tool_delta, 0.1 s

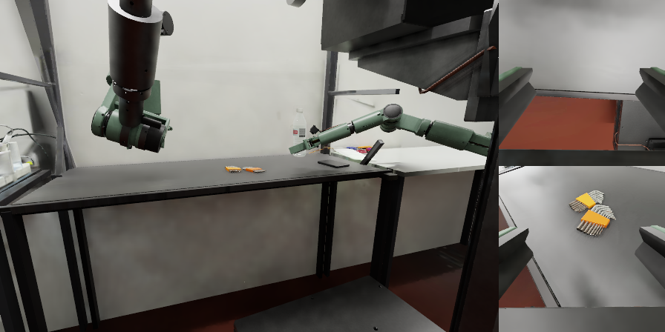R 145 143 846, -89 40 20, 28 15 95, 75. L -305 114 723, -2 100 -1, 94 2 35, 75. Camera 226, 0 23 97, 100 0 0

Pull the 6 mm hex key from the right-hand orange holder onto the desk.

R504513539488499502500 L500500500500500500500
